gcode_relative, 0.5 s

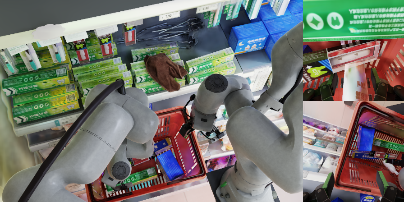R 274 -213 -76, 2 11 -99, -35 93 9, 84. L 351 108 -374, 46 4 -89, -7 100 1, 68. Camera -268 113 1250, 47 -14 -87, -28 -96 0

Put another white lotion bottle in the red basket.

T2 G91 G1 X-16.6 Y-3.9 Z83.1 A0.2 B0.5 C0.5 S68.4
